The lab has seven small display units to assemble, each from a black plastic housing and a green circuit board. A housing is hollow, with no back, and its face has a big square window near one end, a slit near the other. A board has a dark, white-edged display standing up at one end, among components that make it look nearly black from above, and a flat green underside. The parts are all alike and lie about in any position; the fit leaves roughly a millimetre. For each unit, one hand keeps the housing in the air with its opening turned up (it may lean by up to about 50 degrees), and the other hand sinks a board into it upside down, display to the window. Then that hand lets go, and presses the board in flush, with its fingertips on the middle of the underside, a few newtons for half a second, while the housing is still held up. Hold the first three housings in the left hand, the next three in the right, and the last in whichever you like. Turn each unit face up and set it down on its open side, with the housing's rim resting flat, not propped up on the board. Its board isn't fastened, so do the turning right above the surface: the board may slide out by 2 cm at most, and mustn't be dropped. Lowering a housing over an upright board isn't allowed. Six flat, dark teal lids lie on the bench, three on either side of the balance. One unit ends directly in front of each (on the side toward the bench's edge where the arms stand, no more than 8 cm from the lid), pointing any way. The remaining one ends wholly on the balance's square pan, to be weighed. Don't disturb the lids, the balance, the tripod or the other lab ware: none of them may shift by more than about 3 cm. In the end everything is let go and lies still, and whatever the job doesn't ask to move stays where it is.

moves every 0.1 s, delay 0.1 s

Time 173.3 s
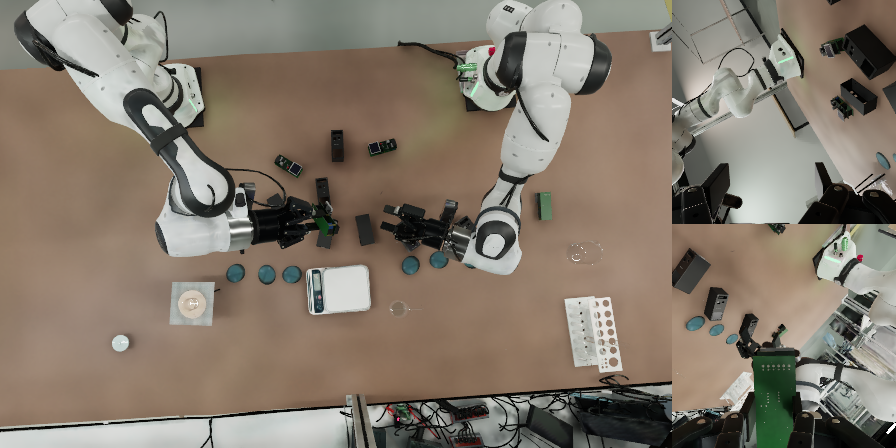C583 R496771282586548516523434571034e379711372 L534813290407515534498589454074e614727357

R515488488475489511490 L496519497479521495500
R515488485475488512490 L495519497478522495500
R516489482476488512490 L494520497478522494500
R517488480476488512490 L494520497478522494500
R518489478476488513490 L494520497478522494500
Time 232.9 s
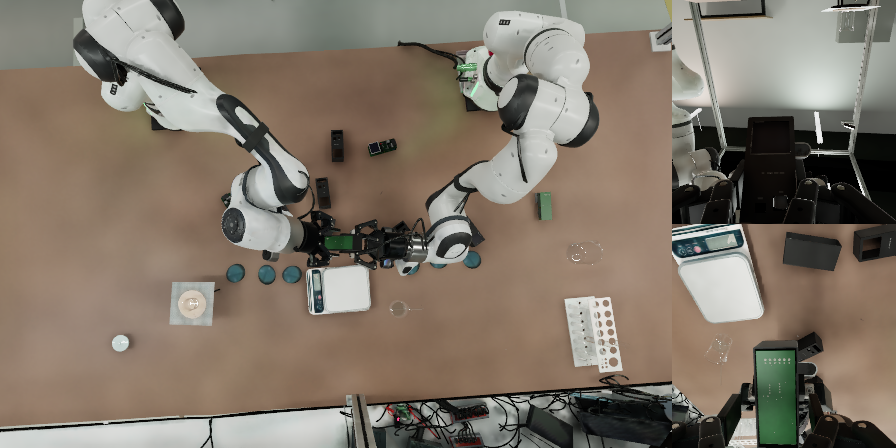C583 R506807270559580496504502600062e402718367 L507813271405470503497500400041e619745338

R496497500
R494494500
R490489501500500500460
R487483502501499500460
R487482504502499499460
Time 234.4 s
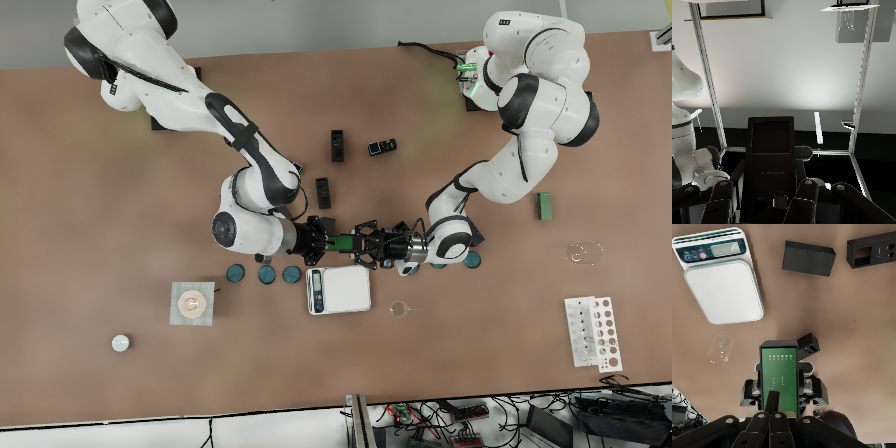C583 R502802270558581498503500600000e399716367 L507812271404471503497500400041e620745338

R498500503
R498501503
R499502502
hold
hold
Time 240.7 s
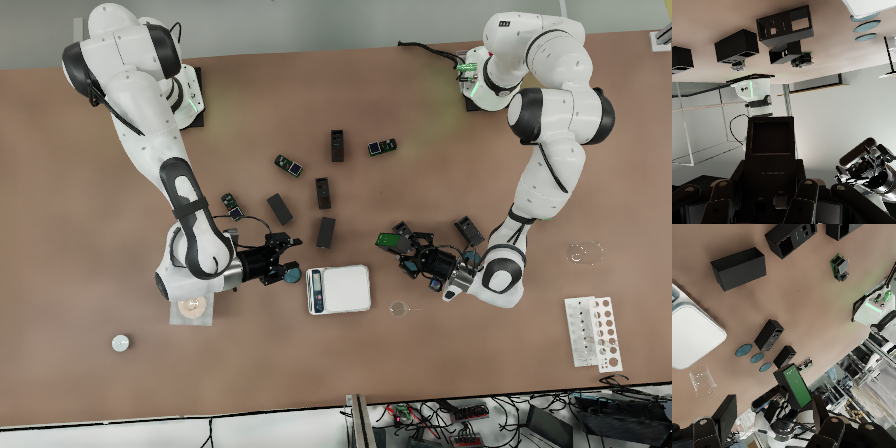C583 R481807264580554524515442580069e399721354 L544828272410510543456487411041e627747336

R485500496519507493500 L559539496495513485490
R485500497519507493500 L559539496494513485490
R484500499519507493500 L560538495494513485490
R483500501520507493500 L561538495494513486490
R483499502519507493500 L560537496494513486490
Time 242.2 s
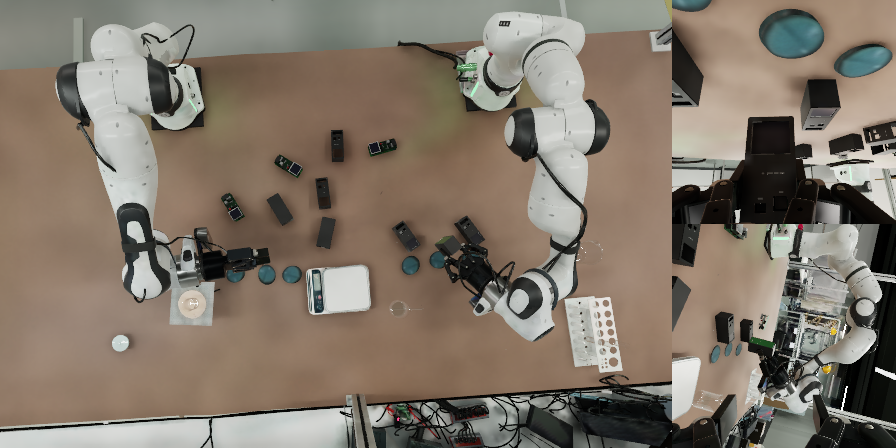C583 R460810262598511517508403521069e394726343 L588850272448554566421498439041e628756331

R479493509520508492500 L522534503487504488490
R487492508514505494500 L518531508486503488490
R493491507510502496500 L518527512485502487490
R497489506506501497500 L520524515484501487490
R499489505504500497500 L521521516484501487490
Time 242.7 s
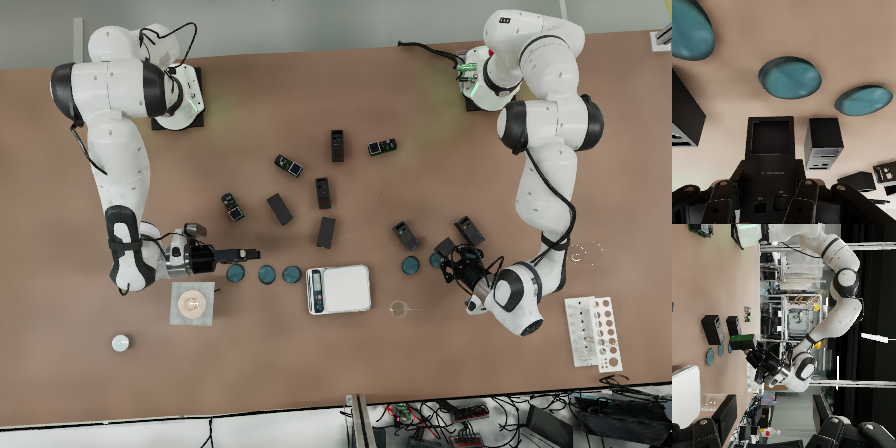C583 R454811263599503510502400504069e391726342 L588860270457569558419499441041e623752334

R499489505504500498500 L522519518484501487490
R499489506504500498500 L522517519484502487490
R499491505503500498500 L522516519484502487490
R498492504 L522515518484501487490
R498495503 L522513518484501487490
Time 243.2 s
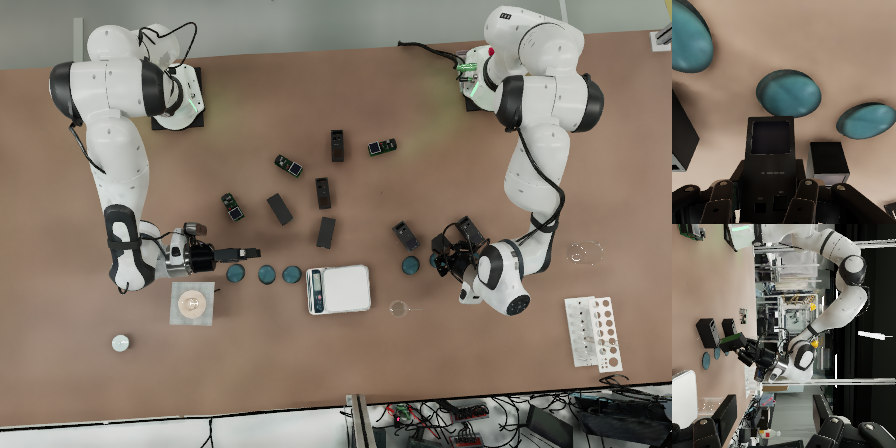C583 R454810264599501510501400501069e391725342 L586865272466582546419499441041e618742341

R499498501 L523511517484501486490
L522509517484500486490
L521507516483500485490
R501502500 L521505516483500485490
R500502500 L521505516483500485490
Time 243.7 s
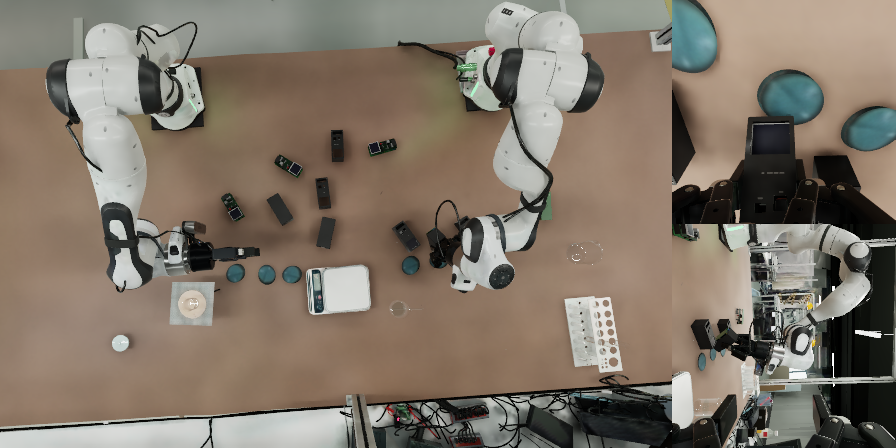C583 R454808265600499509499400500069e390724343 L585869274478594528418498442041e613732351

R500502500 L521506516483500485490
R500502500 L521507516483500485490
R500502500 L521508515483500485490
R500502500 L521508515483500485490
R500502500 L522509514483500485490
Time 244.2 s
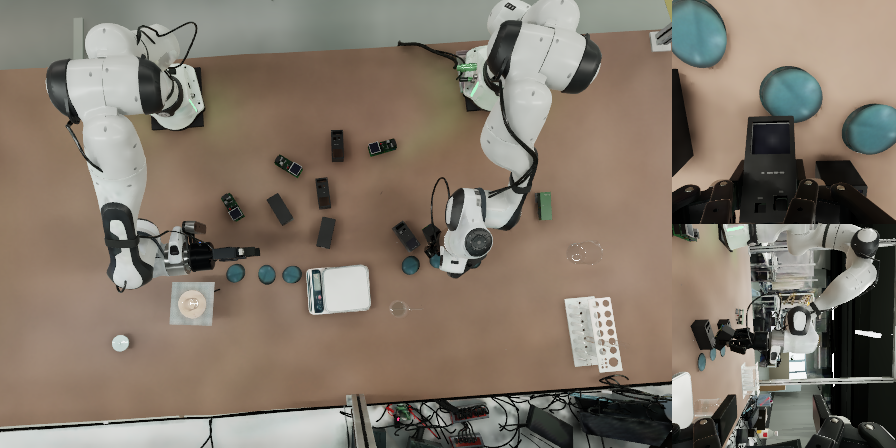C583 R454808265600499510499400500069e390724343 L583870277493599507418499442041e609726361

R500502500 L522509514483500486490
R500502500 L522509513483500486490
R500502500 L522509513483499486490
R500502500 L522510512483499486490
R500502500 L518510509483500487490
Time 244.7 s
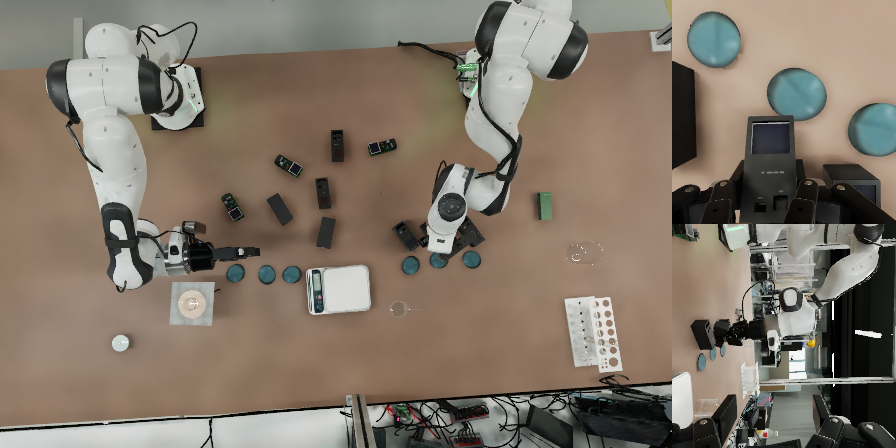C583 R454808265600499510499400500069e390724343 L583871280509599487419500442041e601725369

R500502500 L515510505483501488490
L513510502483501488490
L513510500484501488490
L514510498486501489490
L515510497487502489490
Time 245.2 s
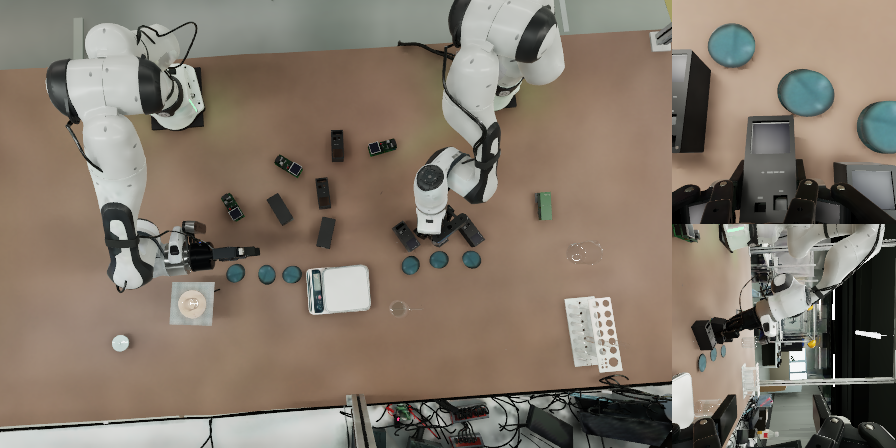C583 R454808265600499510499400500069e390724343 L583873283520594471419499441041e589727378

L516509497488502490490
L516509496489502491490
L516509496489502491490
L517508496491501492490
L517507496492501493490
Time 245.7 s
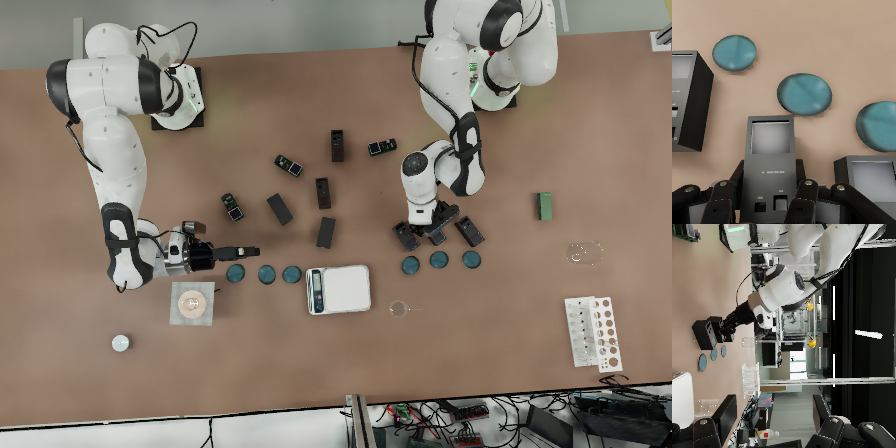C583 R454808265600500510500400500069e390724343 L582874284529587459419500441041e576735388

L517507495494501495490
L517506495496501496490
L518504494497501497490
L518504494498501498490
L518504494498501498490
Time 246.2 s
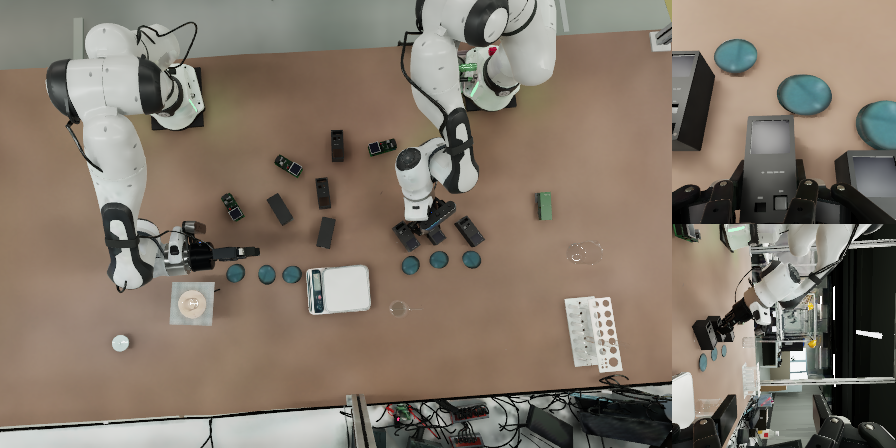C583 R454808265600500510500400500069e390724343 L582875284532584456419500441041e572739392

L518504494498501498490
L517504494
L514503496
L513503498
L511503499
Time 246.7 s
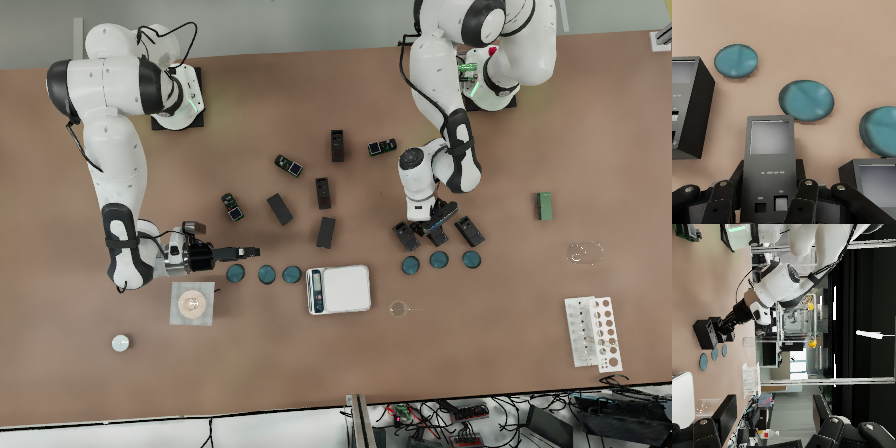C583 R454808265600500510500400500069e390725343 L584875283532583454418499442041e571740392

L510502499
L510502499
R501504498499498502500 L508502500
R503508497499496503500 L506502500
R506519493497491508500 L503501500500500499516
R509528489495486511500 L501500501500500500516
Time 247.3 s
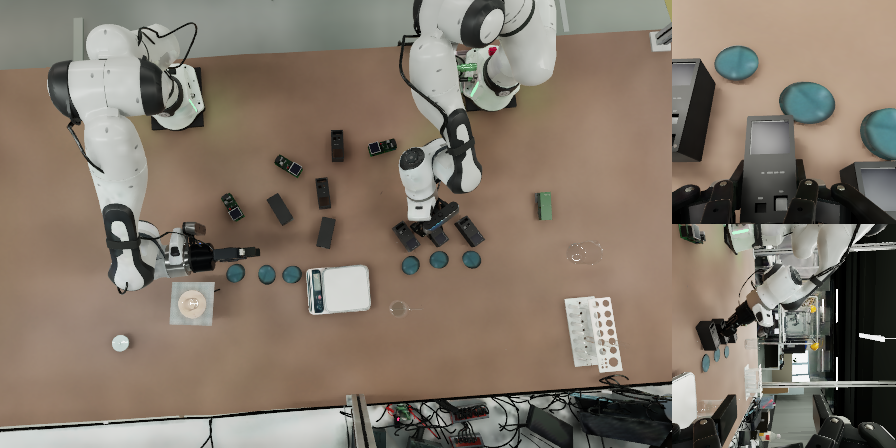C583 R454809265599502512502400501069e391726342 L584875283532583454418499442041e570740392

R512536485494483515500 L500500501500500500516
R514541483493481517500 L498499501500500500511
R514544482492481518500 L496498501
R514545481492481519500 L495498501
R511544481491482520500 L495498501
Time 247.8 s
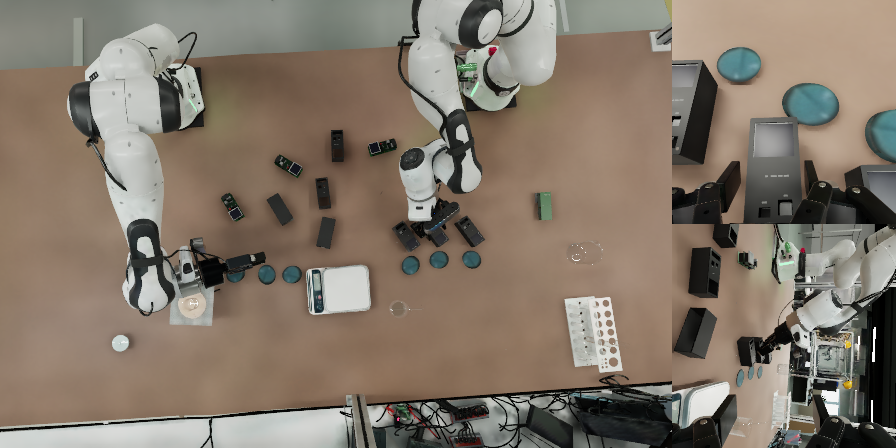C583 R457821261593522531519403513069e397733335 L586876283533582453418500442057e570741392

R509543481490483520500 L495497501
R506541481490485521500 L494495503
R503539482490487521500 L493492505
R499538484489489522500 L491484509
R497536485489491523500 L490477513
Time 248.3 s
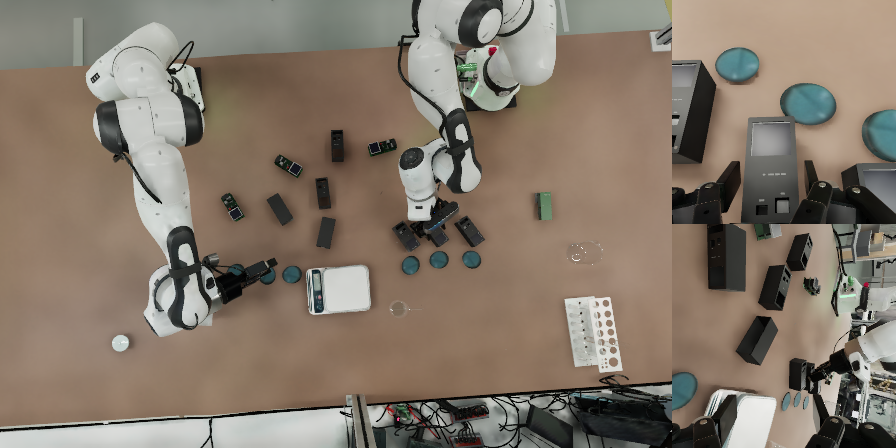C583 R460835257577547543536412531069e404742330 L585875283532582453418499442057e570741392

R492533488488494523500e516504507 L490468518
R489531491488496524500e516498513 L491461524503499501500
R483527496489499523500 L492456525505497502511
R478523501489502523500 L494454526507497503511
R472519509490505523500 L497464521511493507509
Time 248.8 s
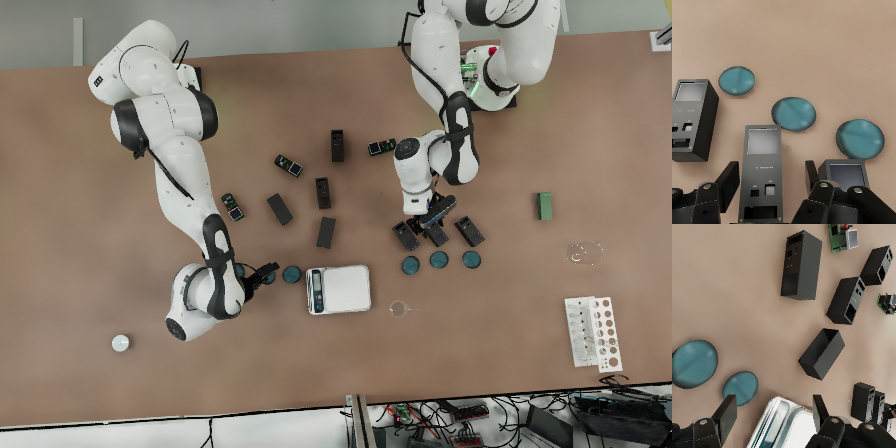C583 R457850252551577538557436551069e413744334 L580862284532580450418497442063e574735401

R467515517491508523500 L499475515514490510500
R463509528492510522500 L501488509518488514500
R461504536493512520500 L499494503520486516500
R470500534496511513500 L496497501517489514500
R471498541497511510500 L492498500516490514500
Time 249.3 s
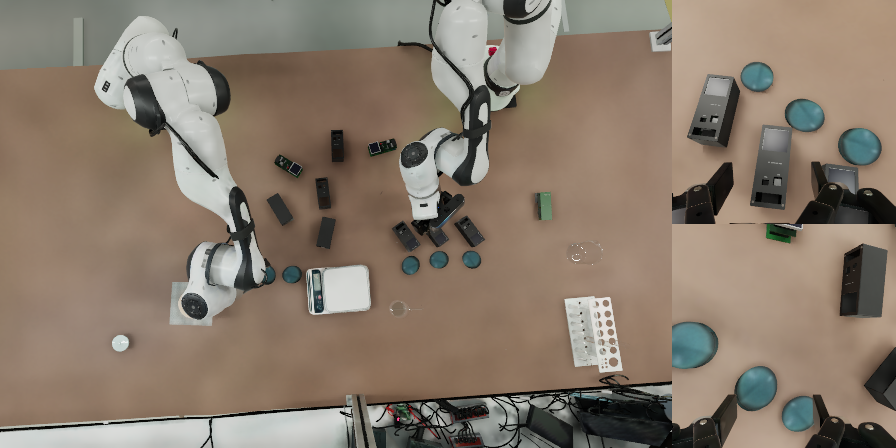C583 R445857254525594523576467556069e420739346 L582854285530588463428495430069e586724399

R469498544497511510500 L489498501516490513500
R468498546497510510500 L487499502516491512500
R472498553497509509500 L488497500515491511500
R475499558497508507500 L488496499515491511500
R476500562497507507500 L489495499515491511500
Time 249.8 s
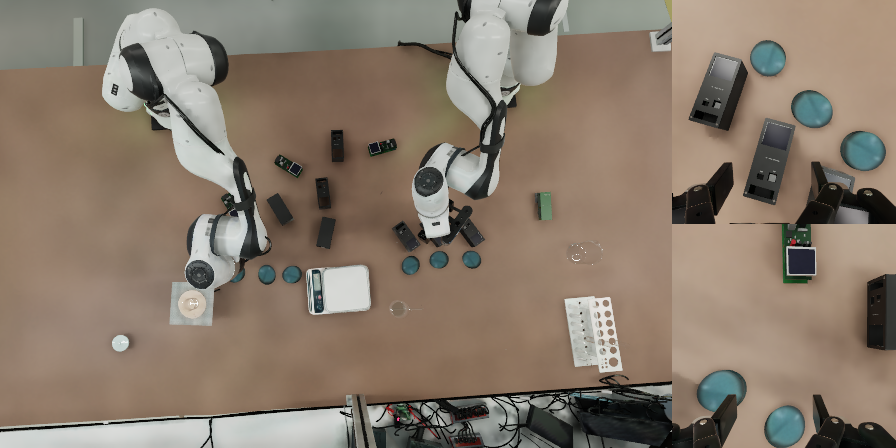C583 R434857264508599513584486552069e420731359 L582855284523595480440498420069e593721388

R483500552499506503500 L489495500512494510500
R487501555499504501500 L489495500512494510500
R489502556498502499500 L488495501512493510500
R488503561497501499500e462471537 L488494500514491511500
R493505555e471478532 L489494500511494509500
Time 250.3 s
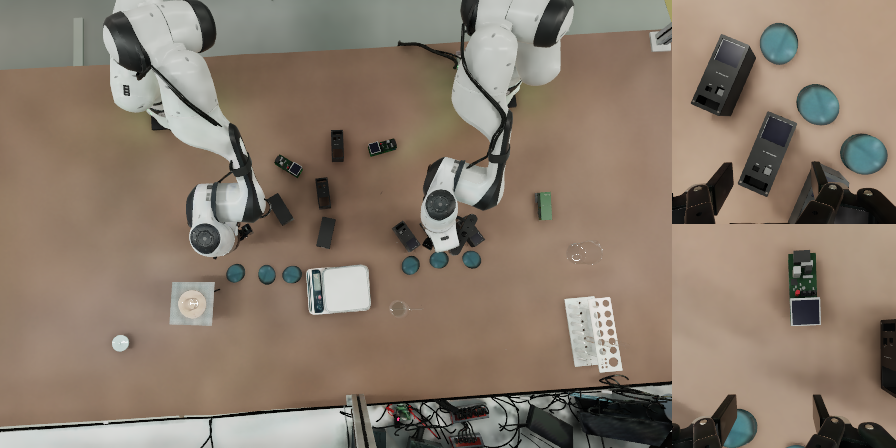C583 R427856277498600505586499552069e415723373 L581855282516599494451502413069e595722382

R495508559499500497500 L490494497513492510500
R495510558498499497500 L489495496515489512500
R495510548499500497500e486492533 L489496497513492510500
R497512540501501497500e494497525 L490496493513490510500
R496512529502503497500 L489497494514489511500
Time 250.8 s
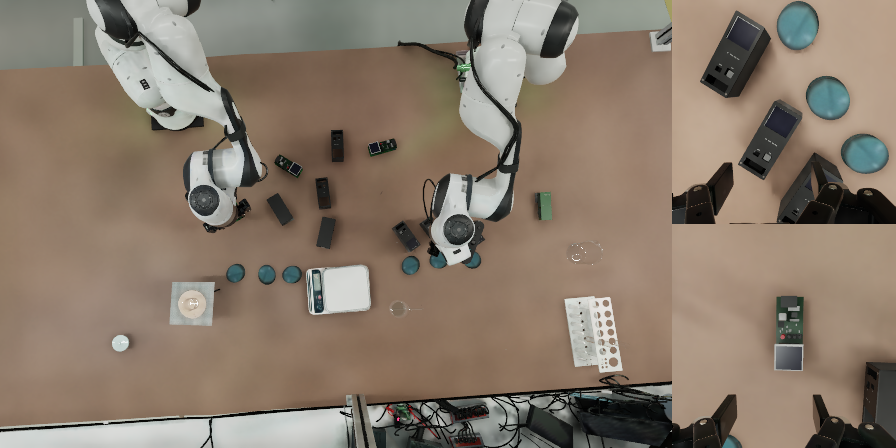C583 R426855292498600499583503556069e409718387 L581853281505600508464510407069e597723376

R493509517501503498500 L487497494516486513500
R492508511501503498500 L488496492517484513500
R493508509502502498500e509505507 L489495491517484514500
R494508509502502498500e511506507 L488494490517483514500
R494508510502502498500 L487492491517483515500
